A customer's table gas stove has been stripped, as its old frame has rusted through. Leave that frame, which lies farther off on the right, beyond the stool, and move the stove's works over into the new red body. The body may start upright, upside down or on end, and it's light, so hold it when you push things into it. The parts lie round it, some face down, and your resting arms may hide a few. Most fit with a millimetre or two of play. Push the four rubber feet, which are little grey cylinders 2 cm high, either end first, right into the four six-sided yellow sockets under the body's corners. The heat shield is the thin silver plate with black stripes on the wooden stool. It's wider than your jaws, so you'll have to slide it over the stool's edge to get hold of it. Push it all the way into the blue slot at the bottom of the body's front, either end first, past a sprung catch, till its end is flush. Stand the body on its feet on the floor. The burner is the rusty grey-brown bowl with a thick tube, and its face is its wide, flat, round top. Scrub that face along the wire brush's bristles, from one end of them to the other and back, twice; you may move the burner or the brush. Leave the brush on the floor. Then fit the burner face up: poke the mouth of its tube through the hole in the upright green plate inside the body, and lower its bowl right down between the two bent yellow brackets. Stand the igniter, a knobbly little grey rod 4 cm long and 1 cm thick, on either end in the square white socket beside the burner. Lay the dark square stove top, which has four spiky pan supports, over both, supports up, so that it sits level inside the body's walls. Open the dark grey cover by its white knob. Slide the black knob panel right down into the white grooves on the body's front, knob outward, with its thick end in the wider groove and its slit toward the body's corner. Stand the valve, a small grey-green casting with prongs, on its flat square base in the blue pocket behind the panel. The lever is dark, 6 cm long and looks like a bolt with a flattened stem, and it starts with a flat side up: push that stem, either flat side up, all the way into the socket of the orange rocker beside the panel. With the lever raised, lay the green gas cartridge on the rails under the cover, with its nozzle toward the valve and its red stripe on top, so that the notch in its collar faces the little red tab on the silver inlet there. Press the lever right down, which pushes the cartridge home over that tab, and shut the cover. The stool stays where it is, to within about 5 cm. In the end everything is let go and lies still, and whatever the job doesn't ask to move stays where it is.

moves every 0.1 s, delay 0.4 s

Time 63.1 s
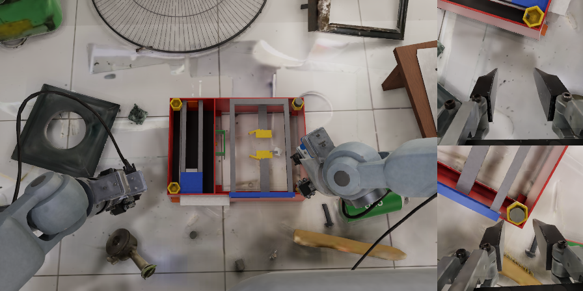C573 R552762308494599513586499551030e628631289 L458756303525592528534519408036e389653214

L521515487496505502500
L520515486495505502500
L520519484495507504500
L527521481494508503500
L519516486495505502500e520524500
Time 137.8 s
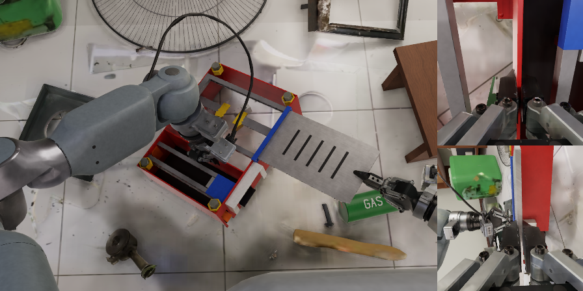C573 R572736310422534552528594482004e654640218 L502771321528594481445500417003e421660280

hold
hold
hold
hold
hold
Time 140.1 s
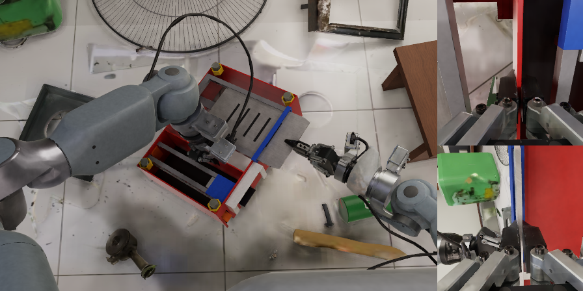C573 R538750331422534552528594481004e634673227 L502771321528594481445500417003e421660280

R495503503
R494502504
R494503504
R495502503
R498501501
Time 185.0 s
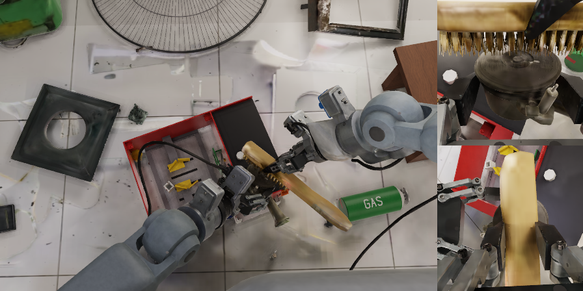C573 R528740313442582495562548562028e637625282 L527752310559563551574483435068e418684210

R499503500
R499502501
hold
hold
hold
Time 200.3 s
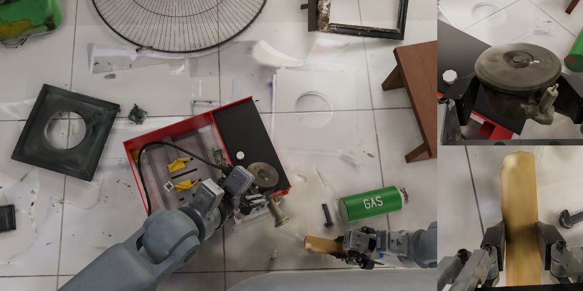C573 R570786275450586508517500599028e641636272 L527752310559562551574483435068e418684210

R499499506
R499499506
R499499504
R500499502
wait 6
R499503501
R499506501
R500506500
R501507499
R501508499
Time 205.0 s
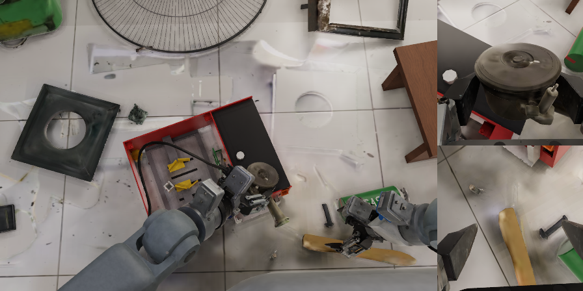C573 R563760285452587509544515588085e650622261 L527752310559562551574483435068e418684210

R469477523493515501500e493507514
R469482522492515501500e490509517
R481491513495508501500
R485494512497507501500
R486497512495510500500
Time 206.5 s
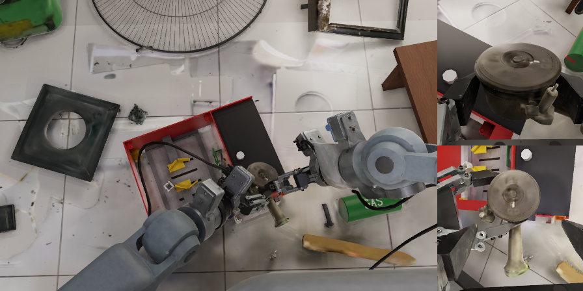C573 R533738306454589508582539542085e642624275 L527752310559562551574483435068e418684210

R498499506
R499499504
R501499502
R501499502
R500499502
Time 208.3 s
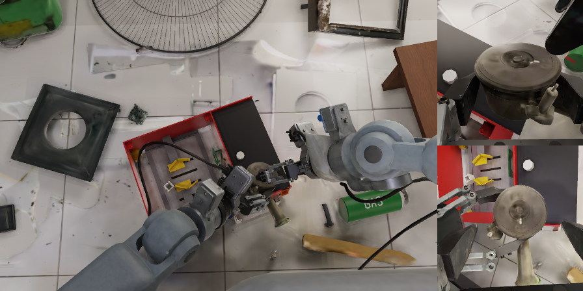C573 R529739309454589509585540535086e639625280 L527752310559562551574483435068e418684210

R497511499
R498510499
R498509498
R498509499
R498510499
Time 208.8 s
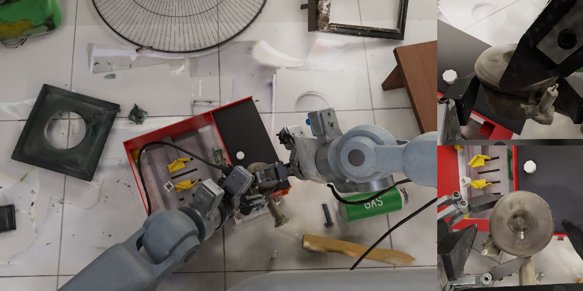C573 R526746311454588510585540535086e634630283 L527752310559562551574483435068e418684210

R499507498e499508499
R501505498500500499460e501506497
R501502499500500500460
R500501498500500500460
R500501498499500500460
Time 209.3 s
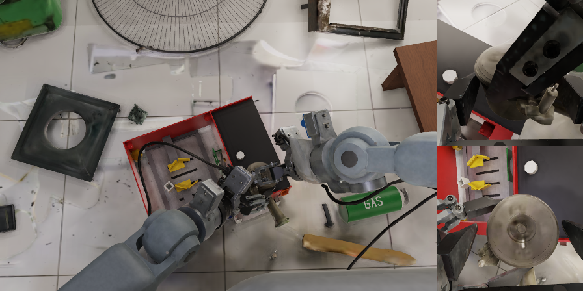C573 R524749311454588510585540535086e632632285 L527752310559562551574483435068e418684210

R500501498499500500460
R500501498500500500460
R500501498
R500501498
R500501498
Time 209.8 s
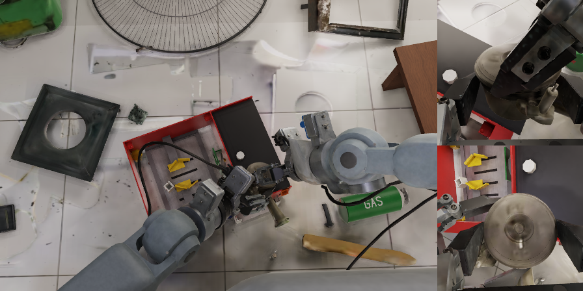C573 R524750311455589510585539534070e633633284 L527752309559563551574483435068e418684210

R500501498
R500501498
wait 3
L500499501500500500514
L500499501500500500513
L500499501500500500511
hold
hold
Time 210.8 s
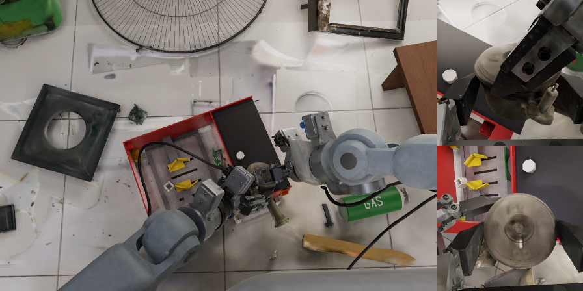C573 R524750311455589510585539534070e633633284 L527753309559563551574483435068e418684210

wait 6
L491491492
L482482485
L482484485
L482483486
L476482485
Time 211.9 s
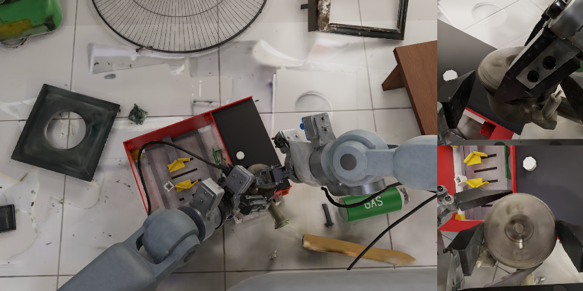C573 R524750310455589510585539534070e633633284 L526752309559562551574483435080e417683210

L477485487500499501500
R494499501502496501490 L474490493499498502500
R488499502504491502490 L469494497498498503500e478475500
R487499502505491502490 L464497501499497504500e477474502
R488500502505490502490 L466498502499497503500
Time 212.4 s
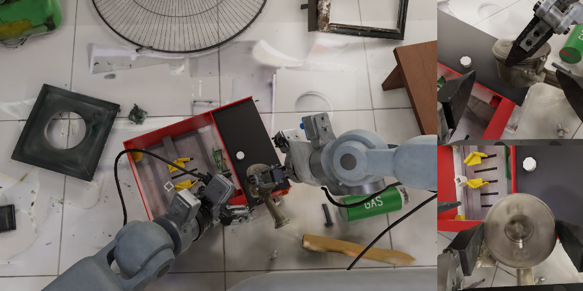C573 R524750310455589510585539534070e632633284 L516743303559563551574483435080e407674205

R486500502506489503490 L465500502499497503500
R486500503506489503490 L464501504499497504500
R486501502505489502490 L465502503498497504500
R486501502506489502490 L464501504498496504500
R486500503506489503490e494505504 L464501504499496503500
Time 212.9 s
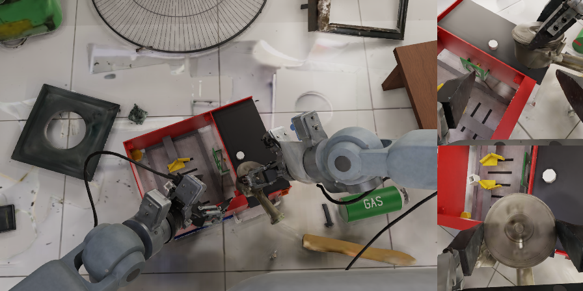C573 R518749311450586510577539550070e630633286 L500741302554567552578485439080e397662204

R486500502506489503490e494506503 L464501503499497503500
R485500502506489503490 L462503502498497504500
R484500501505489503490 L463503503498497504500
R486501502505489502490 L463502503498497504500
R486500504506489502490 L461502504498497504500
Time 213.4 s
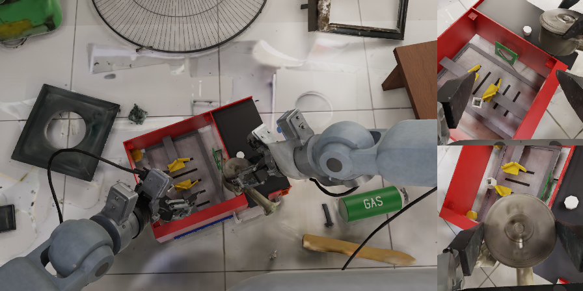C573 R511748313443582508562536569070e626634290 L482741305547571553582488444080e390651204

R485499504507489503490 L463502504499497504500
R485500504506489503490 L463503503499496504500
R486501503506489503490 L462503502498496504500
R486500504506490503490e490504505 L462503503498497504500
R483500504507487503490e488505506 L477502502499498503500
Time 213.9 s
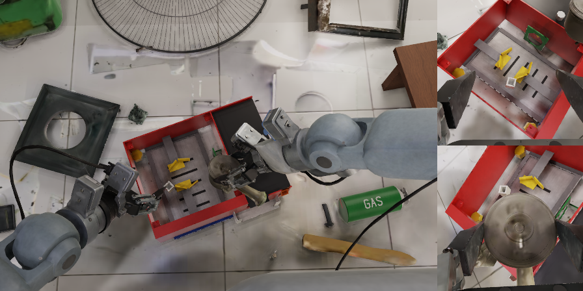C573 R502747314438578504545531584070e621635294 L464741307539575553586492449080e385639206

R478499504509485504490 L491503499e500498498
R476498505509484505490 L499502498
R478499504509483504490
R479500507509484504490
R478500507509484504490
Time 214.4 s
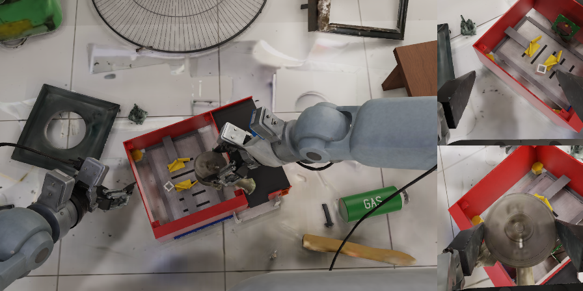C573 R494746315433574499523522595070e615636297 L450742308532578554588495454080e381629209

R479500507510484504490
R479500507510484504490
R488500505506491502490
R495508504503496500490e493510499
R498514502501497500490e495515497
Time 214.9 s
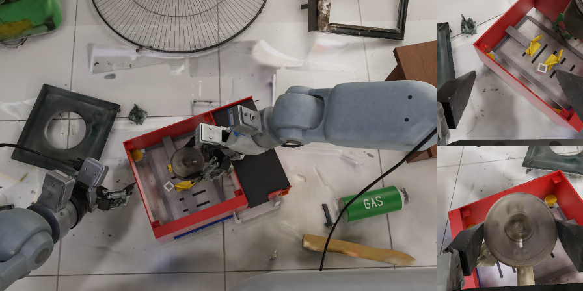C573 R481745316429569489491507599070e604636303 L450742308532578554589495454080e382630208

R496515500500498501490
R496512501501499501490
R497510501501499501490
R497509499
R499510499501498500490
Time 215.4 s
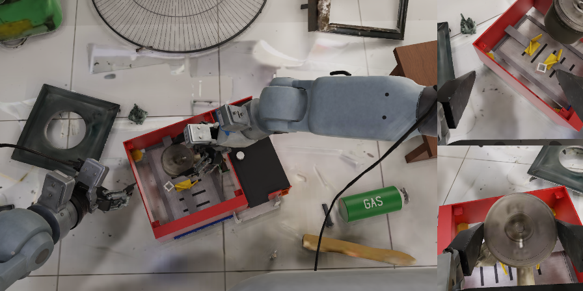C573 R477747318429568484477499597070e597639305 L450742308532578554589495454080e382630208

R499510498
R498509499e498511496
R499506498e500510496
R499502499
hold
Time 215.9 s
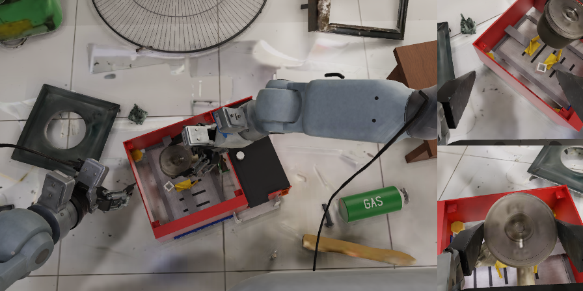C573 R475751318428568484475496597070e594642304 L450742308532578554589495454080e382630208

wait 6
R500503500498498499490
R500506500497497498490
R499507502497498497490
R500507501
R500508500
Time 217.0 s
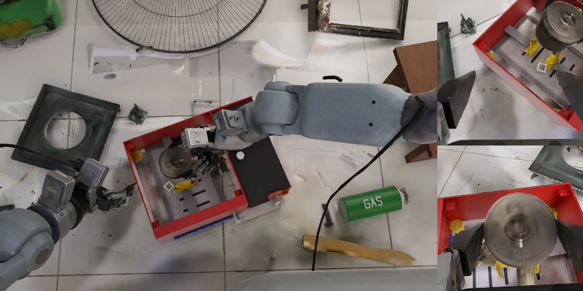C573 R475753318429568483474497596070e594645304 L450742308532578554589495454080e382630208

R501508499e500510495
R500508498e501511495
R499507500
R500506500
R499506499
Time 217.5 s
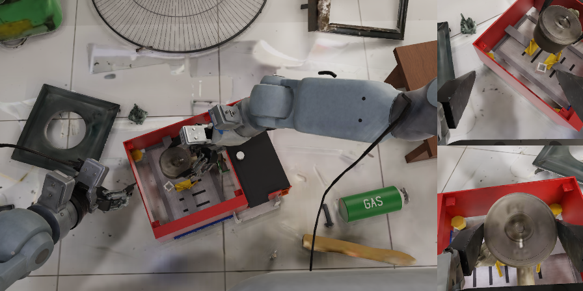C573 R475756318431569479471501596070e590646304 L450742308532578554589495454080e382630208

R499507499
R500506499
R501507499e500510495
R500508499e500511494
R499507499
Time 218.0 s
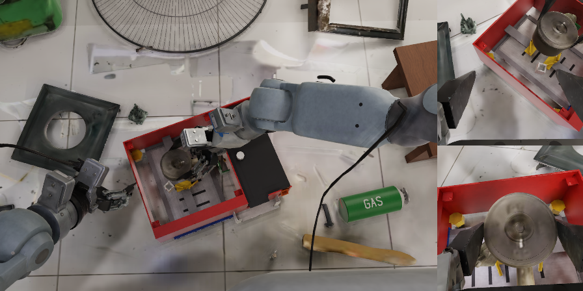C573 R475760318431569479472501596070e590650302 L450742308532578554589495454080e382630208

R499506500
R499506499
R499506499
R500507499
R500507499
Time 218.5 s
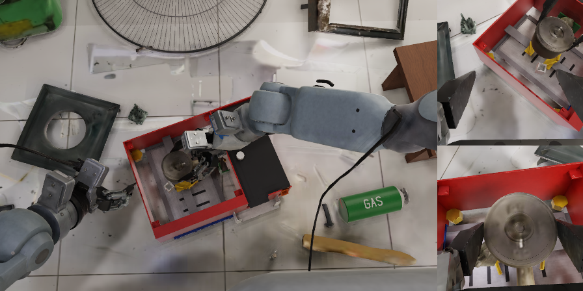C573 R475763318431569479472501596070e589654301 L450742308532578554589495454080e382630208

R500507498e499510495
R501507499e500510494
R501507500
R501505501
R502503501
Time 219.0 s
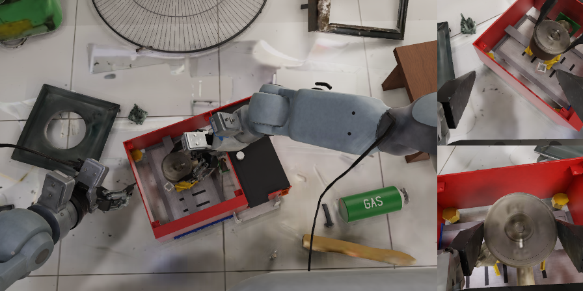C573 R475766318431569479471501596070e588656300 L450742308532578554589495454080e382630208

R504501501
R506501502500500499490
R506503502501500497490
R505503501501499497490
R501503500502499496490e500502499
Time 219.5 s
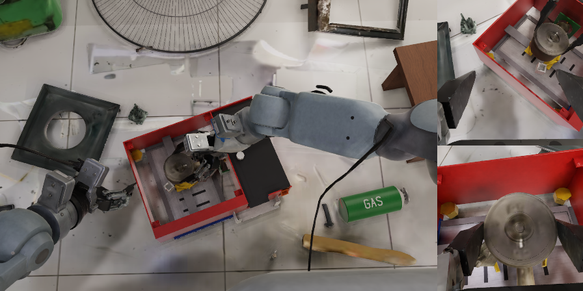C573 R476768319431569479472501596070e588658298 L450742308532578554589495454080e382630208

R498505500503500494490e498502499
R497505500502501494490
R498505500502500494490
R498506500503500494490
R498505501503500495490
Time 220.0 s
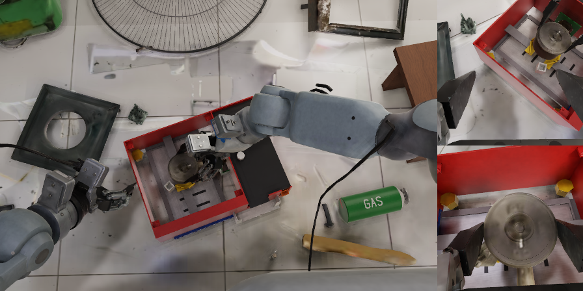C573 R478770319435573480471501596070e588658298 L450742308532578554589495454080e382630208

R499506501503499494490
R499506501503499493490
R499506501503500494490e495504498
R500504501502500497490e499506497
R500500500500500500490
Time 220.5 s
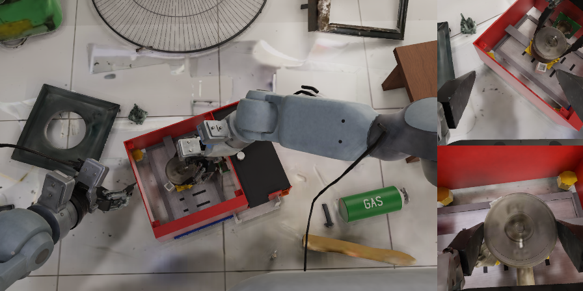C573 R477773318442580483472500596070e585658299 L450742308532578554589495454080e382630208

R500500500
hold
hold
R500500500500500500515
R500500500500500500515
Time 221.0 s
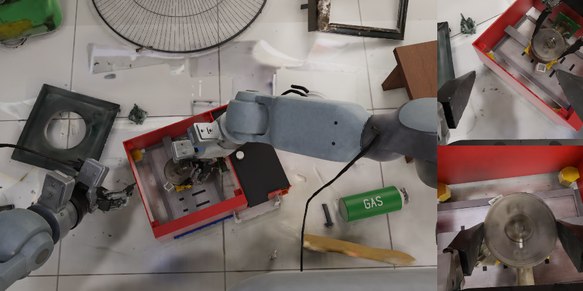C573 R476774318447583484471500596070e583658299 L450742308532578554589495454080e382630208

R500501500500500500514
R500501500500500499505
hold
hold
hold
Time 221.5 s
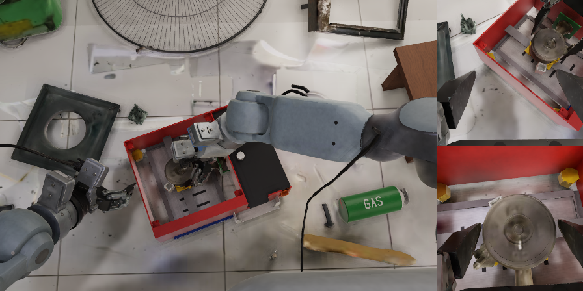C573 R476774318446583484471500596081e583659299 L450742308532578554589495454080e382630208

hold
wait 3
R501500500500500500460
R501500500500500500460
R500500500500500500460
R500500501501500500460
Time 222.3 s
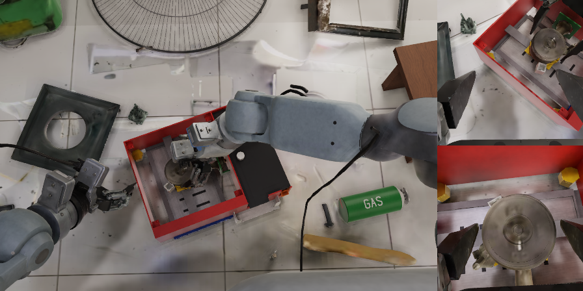C573 R476774318447583484471500596083e583659299 L450742308532578554589495454080e382630208

R500500501501500500460
R500500501500500500460
hold
hold
hold
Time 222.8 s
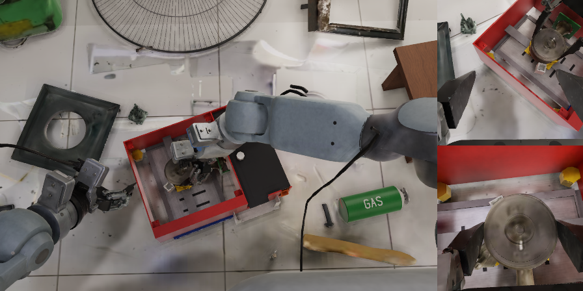C573 R476774318447583484471500596070e583659299 L450742308532578554589495454080e382630208

hold
R502500501501501499490
R503500502502502498490
R503501502502502497490
R503503501502501496490
R502504501502500497490
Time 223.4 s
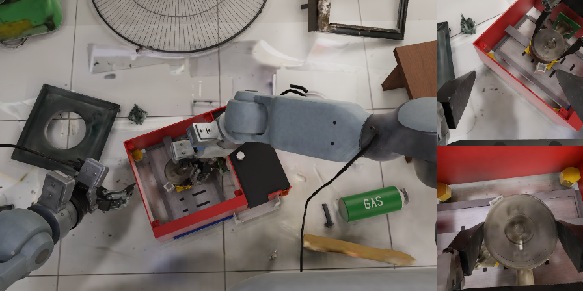C573 R476774318447584484471500596070e583658299 L450742308532578554589495454080e382630208

R499503499501499498490
R500503499e499506497
R500500500
hold
hold
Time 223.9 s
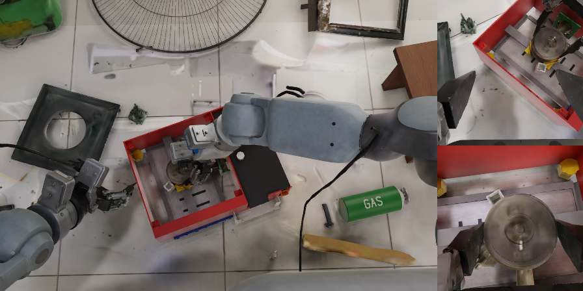C573 R477775319451586487473499596070e583658299 L450742308532578554589495454080e382630208

hold
R500500500500500500515
R500500500500499500515
R500500500500499500514
R500500499500500500505
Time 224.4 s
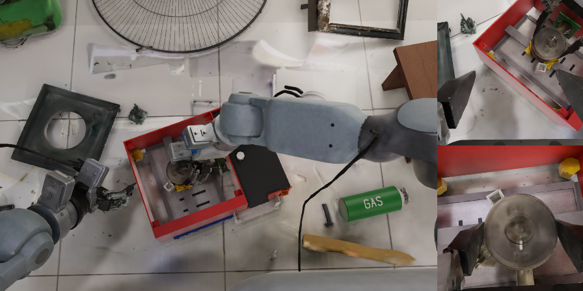C573 R477775319452587487472499596070e583659299 L450742308532578554589495454080e382630208

hold
hold
hold
hold
hold
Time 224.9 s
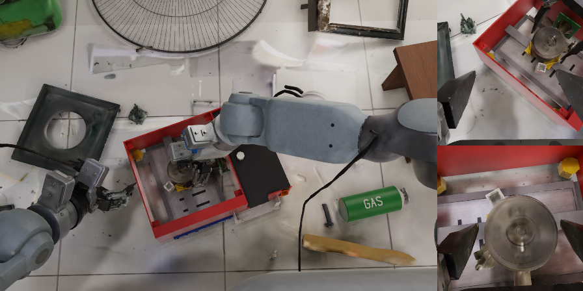C573 R477775319452587487472498596083e583659299 L450742308532578554589495454080e382630208

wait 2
R508488502 L507503497500505501460
R516475504 L515506494500509502460
R515471506 L515506494500508502460
R518477501500505501500 L517507494500509502476
R526483495500509501500e543499487 L520508492499512503487
R533486495500511501500e547500482 L521508492499512503495
R529486491500511502500 L521507494500512502500
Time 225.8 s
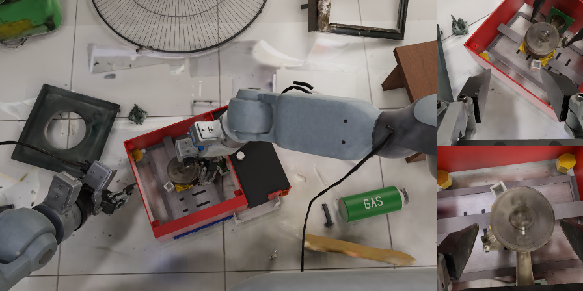C573 R482770320453587488473499596083e589656299 L453743306535579551585497447045e382632208

R529488490500512502500 L521508493500512502500
R531490490500512502500 L520508492500511503500
R531490490500512502500 L521508492500511503500
R532489491500512502500 L522508492500512503500
R531489491499512502500 L521508493500512503500
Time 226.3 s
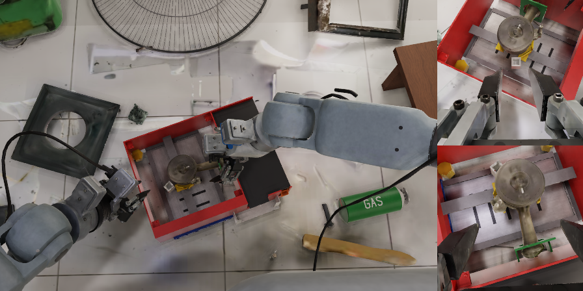C573 R497762320451587498490497600083e609653293 L463748302541581542572500430027e384640209

R531490492499512501500 L521508493499512503500
R532490493500512501500 L521508492499512502500
R532490493500512501500 L521507493500512502500
R532490492500513502500e526485475 L520508492500512503500
R532490493500513502500e525483475 L521508492500512503500
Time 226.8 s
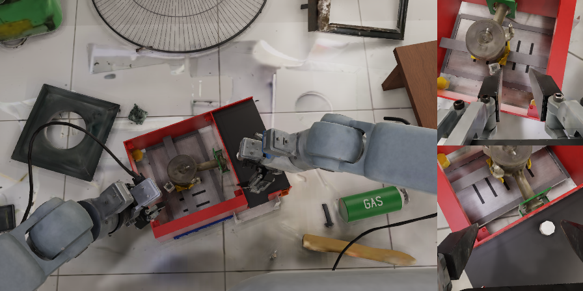C573 R515758317449586509513497599083e628651280 L473752298544584533555504417027e387648212

R533492491500512501500 L521508492500512503500
R532491493500512501500 L521509492500512503500
R532490493500512501500 L521508492499512503500e507512520
R533490494500512501500 L520508492499512503500e507512520
R533491493500512501500 L520508494500512503500
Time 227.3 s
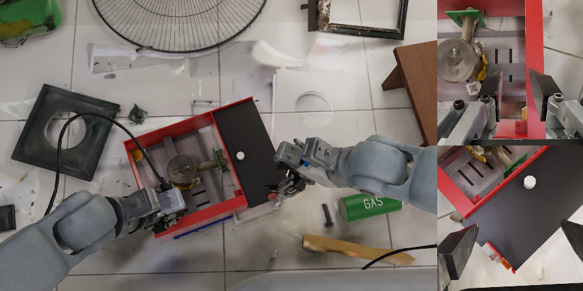C573 R532753315452585521536497593083e641644267 L483756293545586523536506407027e390655218

R533491494501513501500 L521509492500512503500
R532491494500513501500 L520508492500512503500
R532491493500512502500 L520508492500512503500
R534490495501512501500 L520509492500512503500
R535491494500513501500 L520509492499512503500
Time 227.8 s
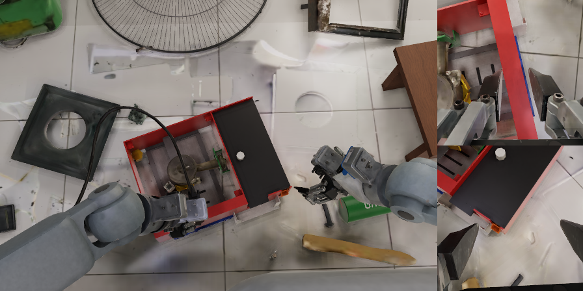C573 R550749313457584532556497583083e651636253 L494761289544589513514507401027e394662226

R518494496500507501500 L524511490499514504500
R505499498 L528512490500517505500
R498500500 L531512487500518504500
L529513488500518504500e529519526
L528514488499518505500e532519525
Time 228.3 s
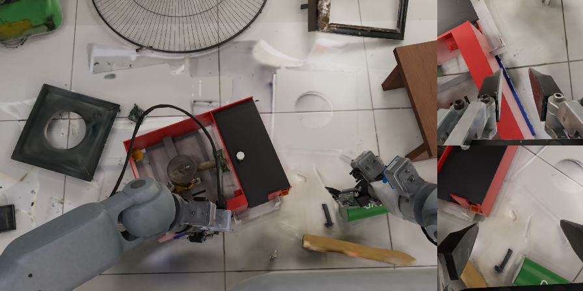C573 R567744310463583541573498568083e656626241 L504765284541591503492507401027e401669236

L529514488499518505500
L517508494500511503500
L514508495500509503500
L514509494500511504500
L520507492500512503500e526511510
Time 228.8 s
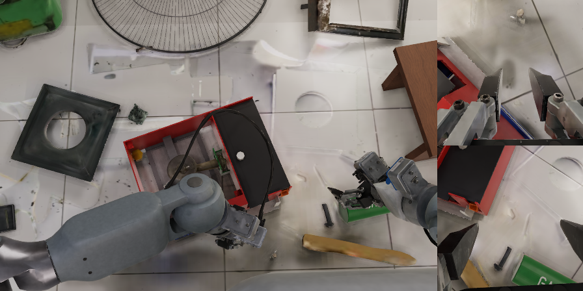C573 R567744310463583542573498568083e656625240 L519771278532594490460504408027e415678249

L508506497500507502500e515509500
L508505496499504501500
L507505497500505502500
L510504496500506501500
L506504497500505501500
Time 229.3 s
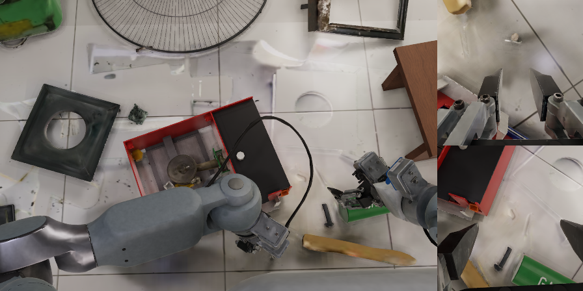C573 R567744310463583542573498568083e656626240 L528775274525596485443502418027e426682257

L504504498500504501500
L506503498500504501500
L506503498500504502500
L505503498500504501500
L502502500
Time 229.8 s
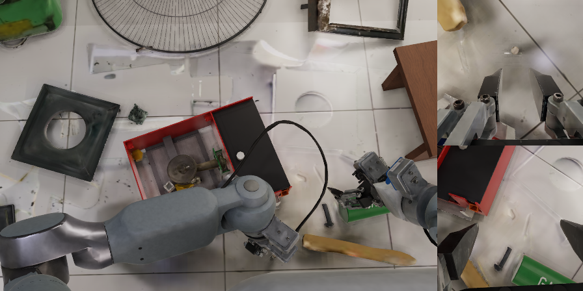C573 R567744310463583542573498568083e656626240 L532777273522596482437500422027e432684259

L499501501
hold
hold
hold
L501508497
